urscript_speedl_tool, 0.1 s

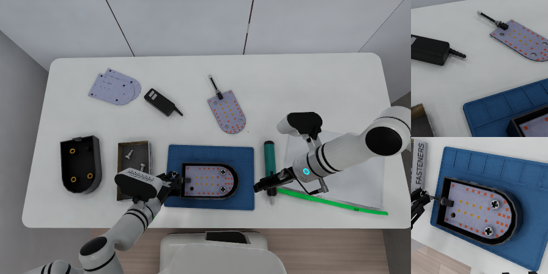R 122 690 72, -46 87 -17, 84 49 22, 22. L -118 769 110, 25 78 57, 94 -6 -34, 16. Camera 852, -3 96 29, 100 3 0

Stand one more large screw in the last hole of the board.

speedl(in_tool([0.000, 0.000, 0.000, 0.00, 0.00, 0.00]), a=5) # right
rq_move(166) # right
speedl(in_tool([0.047, 0.091, -0.095, -0.12, 0.72, 0.23]), a=5) # left
rq_move(216) # left
